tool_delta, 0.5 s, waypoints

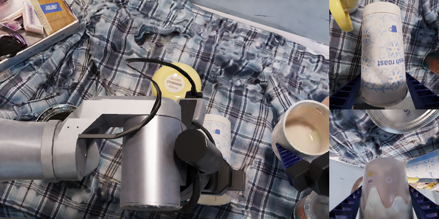R 216 747 232, -35 72 60, -87 0 -50, 83. L 65 804 169, 29 95 12, 95 -28 -12, 85. Camera 871, 0 94 35, 100 0 0

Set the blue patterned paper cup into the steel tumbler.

R534569520500500501478 L518481368482484473496
